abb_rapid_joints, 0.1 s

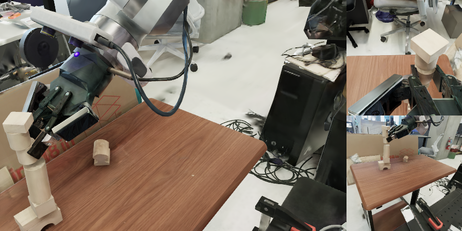R joints -15 31 12 -105 58 114 49, 624 153 162, 0 85 -53, 100 1 1, 28. Camera 210 335 481, 52 -65 -55, -78 -63 0
MoveAbsJ [-15.0,31.0,12.4,-105.3,57.9,114.2,48.9], vmax, fine, tool0;
g_MoveTo 27.5;

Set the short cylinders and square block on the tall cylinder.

MoveAbsJ [-14.9,31.5,12.1,-105.4,57.6,114.1,49.4], vmax, fine, tool0;
g_MoveTo 0.0;
